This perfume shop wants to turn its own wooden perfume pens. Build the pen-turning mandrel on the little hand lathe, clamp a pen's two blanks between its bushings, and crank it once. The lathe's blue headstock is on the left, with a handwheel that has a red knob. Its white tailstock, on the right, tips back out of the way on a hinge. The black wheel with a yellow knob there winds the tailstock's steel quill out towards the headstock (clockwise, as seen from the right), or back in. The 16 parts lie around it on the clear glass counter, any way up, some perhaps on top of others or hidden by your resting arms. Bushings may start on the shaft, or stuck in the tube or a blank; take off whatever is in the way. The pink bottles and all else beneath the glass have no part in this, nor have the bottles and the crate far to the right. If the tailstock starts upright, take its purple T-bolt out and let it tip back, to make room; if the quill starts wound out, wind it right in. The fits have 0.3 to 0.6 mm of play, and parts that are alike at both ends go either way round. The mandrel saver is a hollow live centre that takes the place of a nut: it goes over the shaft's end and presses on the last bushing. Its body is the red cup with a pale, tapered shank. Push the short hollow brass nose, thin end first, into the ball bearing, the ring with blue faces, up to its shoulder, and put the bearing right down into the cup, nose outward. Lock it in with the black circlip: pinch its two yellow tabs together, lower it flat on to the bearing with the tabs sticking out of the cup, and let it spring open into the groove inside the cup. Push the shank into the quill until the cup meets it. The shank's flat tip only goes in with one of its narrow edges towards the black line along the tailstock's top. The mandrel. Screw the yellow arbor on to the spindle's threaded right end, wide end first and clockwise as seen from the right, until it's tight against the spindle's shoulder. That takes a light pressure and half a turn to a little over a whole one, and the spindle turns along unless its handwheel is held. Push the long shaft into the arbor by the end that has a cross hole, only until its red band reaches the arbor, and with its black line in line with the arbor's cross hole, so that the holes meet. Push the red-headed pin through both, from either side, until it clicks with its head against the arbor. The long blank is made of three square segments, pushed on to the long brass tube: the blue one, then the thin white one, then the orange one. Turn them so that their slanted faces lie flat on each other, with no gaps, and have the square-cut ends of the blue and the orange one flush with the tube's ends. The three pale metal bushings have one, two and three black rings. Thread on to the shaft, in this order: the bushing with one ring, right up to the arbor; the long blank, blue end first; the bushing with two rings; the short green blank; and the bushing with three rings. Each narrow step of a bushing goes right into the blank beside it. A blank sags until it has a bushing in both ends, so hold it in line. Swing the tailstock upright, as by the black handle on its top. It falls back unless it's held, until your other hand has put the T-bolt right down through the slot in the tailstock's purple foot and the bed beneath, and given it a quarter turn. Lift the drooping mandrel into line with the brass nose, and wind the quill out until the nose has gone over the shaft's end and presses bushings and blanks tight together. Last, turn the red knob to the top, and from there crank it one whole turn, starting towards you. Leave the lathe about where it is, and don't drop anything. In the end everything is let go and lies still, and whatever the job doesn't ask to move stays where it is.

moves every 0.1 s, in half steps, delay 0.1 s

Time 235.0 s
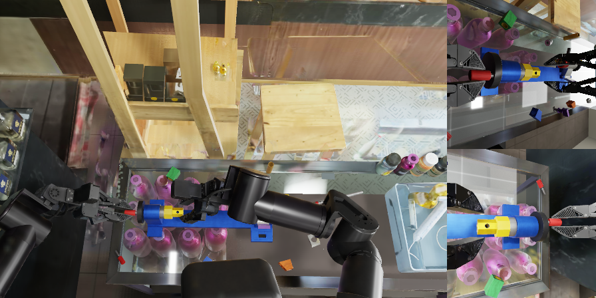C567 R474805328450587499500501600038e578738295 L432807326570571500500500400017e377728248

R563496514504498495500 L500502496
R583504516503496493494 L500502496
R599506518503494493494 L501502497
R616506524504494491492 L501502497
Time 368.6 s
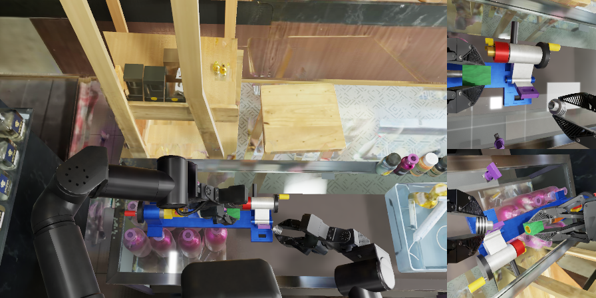C567 R546807313438574526535496593027e596753211 L512815327545589499499500400030e421701310

L481498503
L490498504e488504496
Le493506497
hold
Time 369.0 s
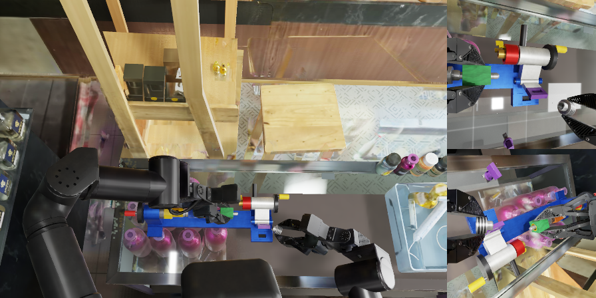C567 R546807313438574526535496593027e596753211 L506814327545590500500500400030e416700309

hold
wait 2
L500500500501502497490
L497500499
L494500499
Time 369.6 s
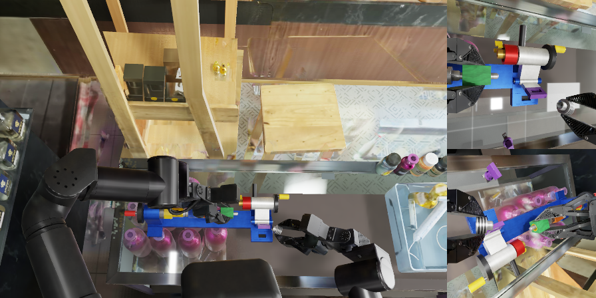C567 R546807313438574526535496593027e596753211 L506814327545589500499501400030e416700309

L493500497
L493500500
L489500502
L492498503
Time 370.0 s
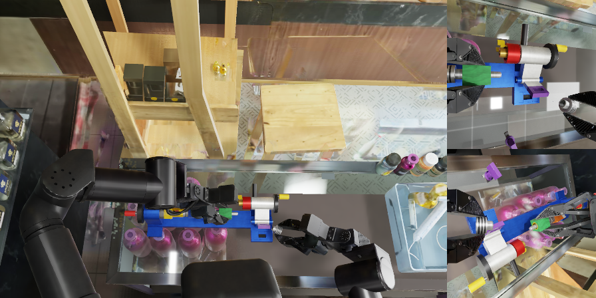C567 R546807313438574526535496593027e596753211 L505814327546589500499500400030e414701308

L497498502
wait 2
L496500500
L491500501
L489500502499502498490
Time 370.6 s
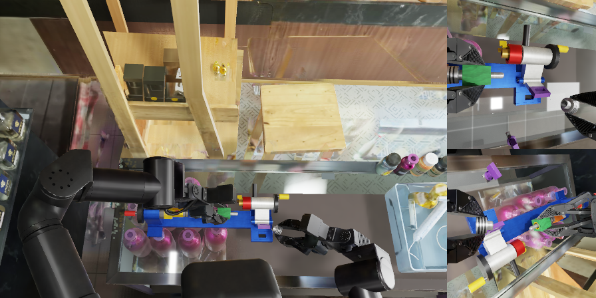C567 R546807313438574526535496593027e596753211 L504814327546589500499500400030e413700308

L489498502
L490500504
L495500503
hold
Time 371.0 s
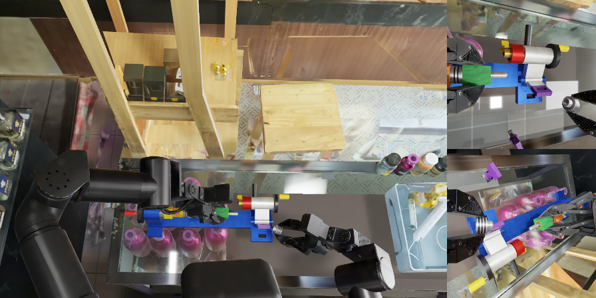C567 R546807313438574526535496593027e596753212 L503814327547588499498500400030e412700307

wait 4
R496498505494498499490
R489494509492494498490
R477490519486488497490
R470492524480484494490
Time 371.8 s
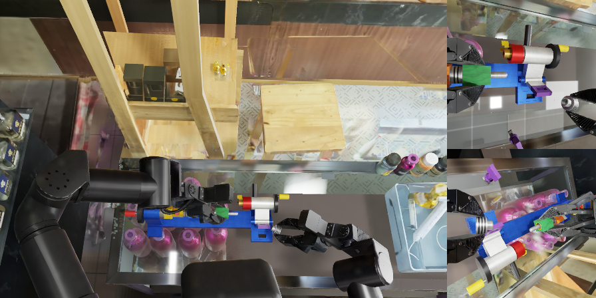C567 R545807313439576520533502594027e597754217 L503814327547588499498500400030e412700307

R462492533474480493490
R456492539471476492490
R455492545470474493490
R455492545468474494490
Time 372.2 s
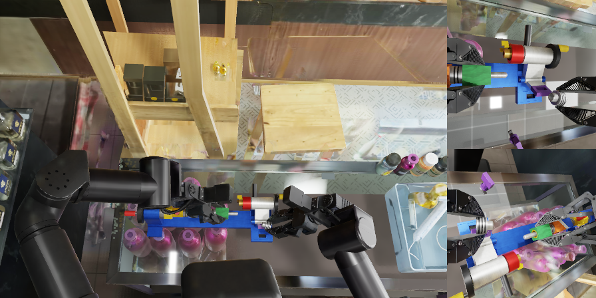C567 R538807317441581494519521596027e600755241 L503814327547588499498500400030e412700307

R461494543472478494490e488470642
R465496538478480495490e486464620
R480508532482484495490
R475516525483486499490
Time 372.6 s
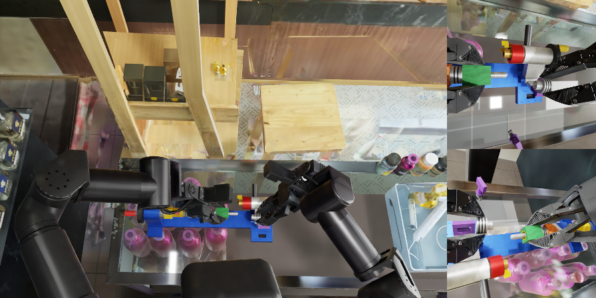C567 R531807323446579469506540591027e597751266 L503814327547588499498500400030e412700307

R477528517486490500490
R484536515490492499490e482478549
R485530510493494500490e493476542
R492522510495496496490
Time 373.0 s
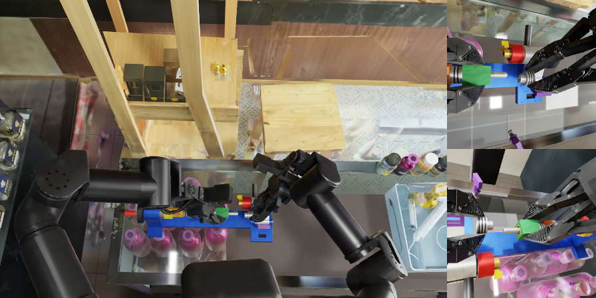C567 R526812326448575458500549587027e591749276 L503814327547588499498500400030e412700307

R483510506
R471504502
R481500503e499490513
R492500503e505488511
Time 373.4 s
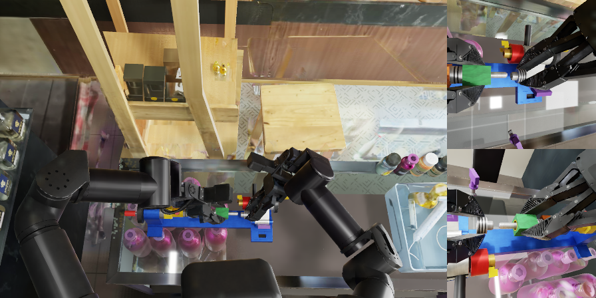C567 R523814326450574456500550586027e589747280 L503814327547588499498500400030e412700307

R505500504
hold
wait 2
R498498504
R496494505
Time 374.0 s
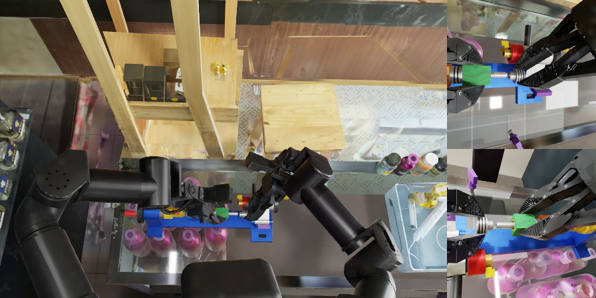C567 R523814327450575456500550586027e589746281 L503814327547588499498500400030e412700307

R492494503
R490496499e505486511
R490498499e507484512
R498500504
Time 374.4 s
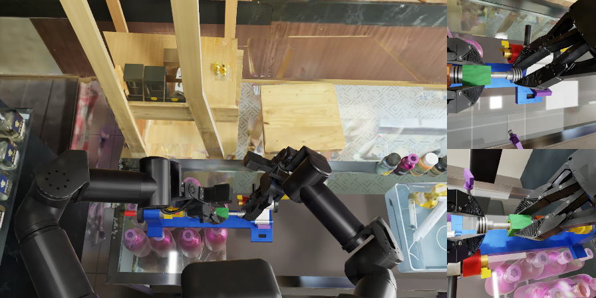C567 R521814327449574456500550586027e589745282 L503814327547588499498500400030e412700307

R494500502
R491500501
R493500500
R496500500e504490507
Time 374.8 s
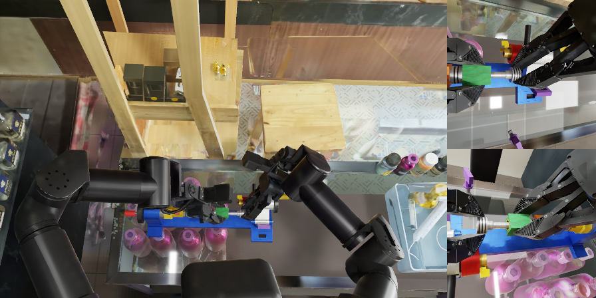C567 R521814327450575456500550586027e590744283 L503814327547588499498500400030e412700307

Re506490506
R504500502
hold
R491500501
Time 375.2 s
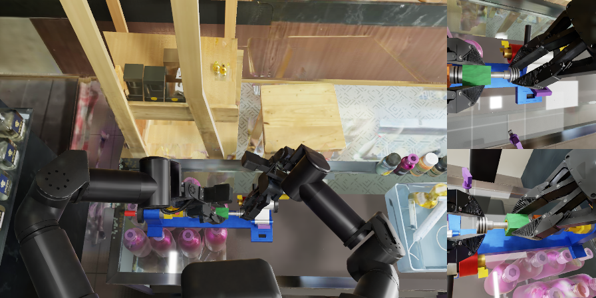C567 R520814327450575456500550586027e590743284 L503814327547588499498500400030e412700307

R484500501
R477498501
R478498502
R485500502
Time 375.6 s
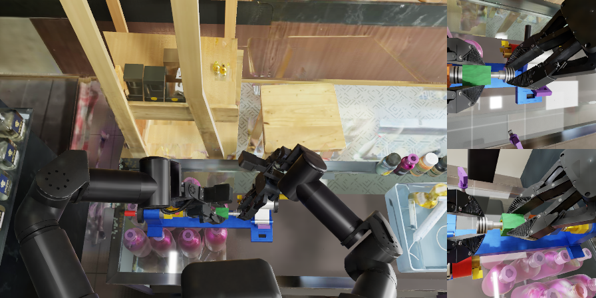C567 R517813327450575456500550586027e589743285 L503814327547588499498500400030e412700307

R494500502
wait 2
R496500500
R494500499
R493500500
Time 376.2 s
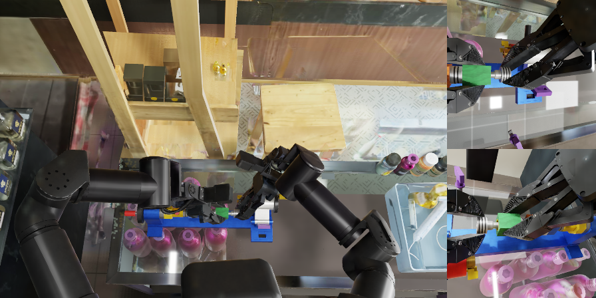C567 R516813327450575456500550586027e587743285 L503814327547588499498500400030e412700307

R493500500
R491500501
R491500501
R491500501
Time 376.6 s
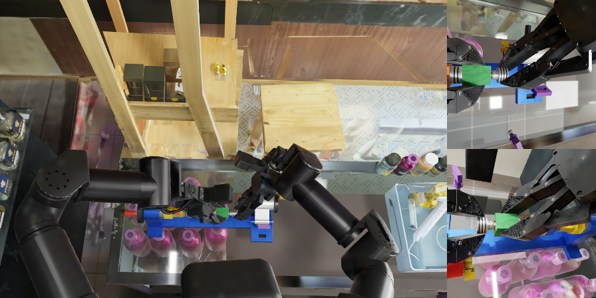C567 R515813327450575456500550586027e587743286 L503814327547588499498500400030e412700307

R491500501e503492508
R493500500e503490508
hold
hold
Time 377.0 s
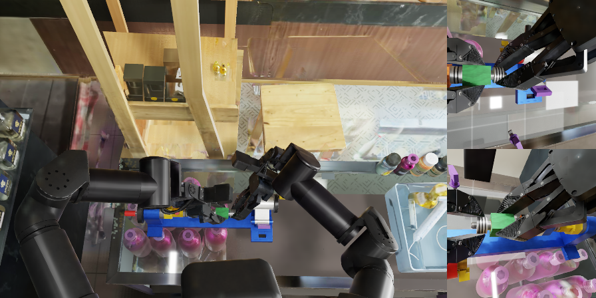C567 R513813327450575456500550586027e586743287 L503814327547588499498500400030e412700307

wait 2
R497500502
R494500502501500497490
R493498500
R491498501
R489500502
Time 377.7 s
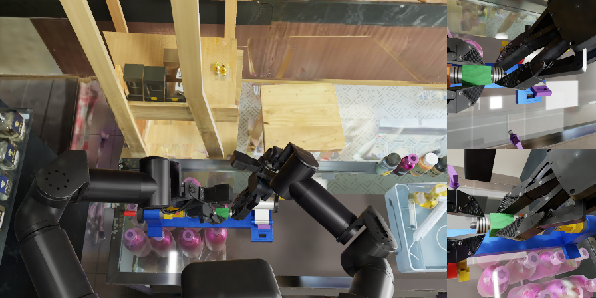C567 R513813327451575456501550586027e586742287 L503814327547588499498500400030e412700307

R491500501499500498490
R494498502
R496498500
hold
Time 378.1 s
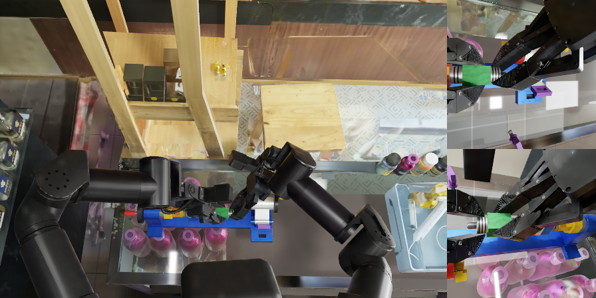C567 R512813327451576456501551586027e585742288 L503814327547588499498500400030e412700307

hold
R498500501501500502514 L500502500500498500514
R498500501501500502512 L500500500500500500512
R500498500500500500510 L499500498500500500510
L506496498
